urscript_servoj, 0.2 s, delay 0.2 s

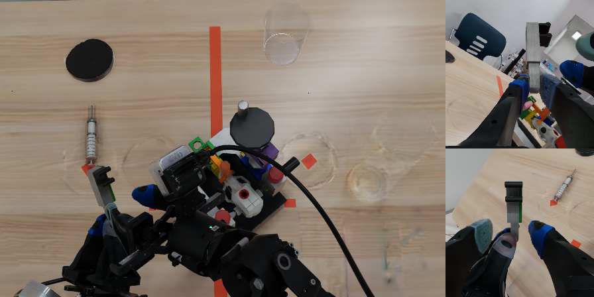R joints 7 11 -43 110 39 -13 -44, 257 108 218, 47 76 -45, 56 -65 -52, 36. L joints 27 -15 17 81 -37 -25 -51, 245 133 179, 96 -14 25, -27 -73 63, 10. Camera 129 -4 816, 30 -1 -95, -4 -100 0
servoj([0.1140, 0.1838, -0.7521, 1.9120, 0.6862, -0.2185, -0.7608]) # right
rq_move(158) # right
servoj([0.4730, -0.2601, 0.2983, 1.4185, -0.6544, -0.4356, -0.8909]) # left
rq_move(229) # left

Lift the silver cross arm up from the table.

servoj([0.1320, 0.1702, -0.7638, 1.8734, 0.6862, -0.2038, -0.7385]) # right
servoj([0.4730, -0.2617, 0.2964, 1.4185, -0.6544, -0.4351, -0.8954]) # left
rq_move(255) # left
